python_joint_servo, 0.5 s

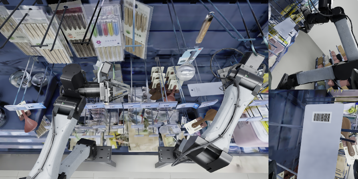R joints -34 75 89 -70 4 47, 252 -412 1124, 43 -37 -82, -90 -21 -37, 94. L joints -11 52 59 -17 75 -41, 176 30 1222, 6 -100 -5, -61 -8 79, 98. Camera -102 -6 1707, 49 1 -87, 1 -100 -1
right.servo_j([-0.592, 1.307, 1.557, -1.217, 0.064, 0.819])
right.gripper.move(0.094)
left.servo_j([-0.193, 0.916, 1.022, -0.302, 1.314, -0.721])
left.gripper.move(0.098)

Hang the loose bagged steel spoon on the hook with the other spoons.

right.servo_j([-0.594, 1.386, 1.656, -1.297, 0.116, 0.928])
right.gripper.move(0.093)
left.servo_j([-0.180, 0.936, 1.011, -0.122, 1.445, -0.858])
